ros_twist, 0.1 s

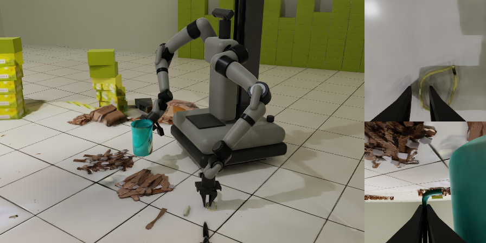R 446 -13 177, 76 10 -64, -12 99 2, 5. L 273 461 13, 3 0 -100, -98 22 -3, 21. Camera 848 1689 876, -33 -88 -34, -94 35 0

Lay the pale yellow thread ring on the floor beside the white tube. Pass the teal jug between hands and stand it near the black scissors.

right_twist: {linear: {x: 0.010, y: -0.008, z: -0.008}, angular: {x: 0.00, y: -0.04, z: 0.00}}
right_gripper: {position: 0.000}
left_twist: {linear: {x: 0.005, y: 0.004, z: 0.007}, angular: {x: 0.00, y: 0.00, z: 0.00}}
left_gripper: {position: 0.022}
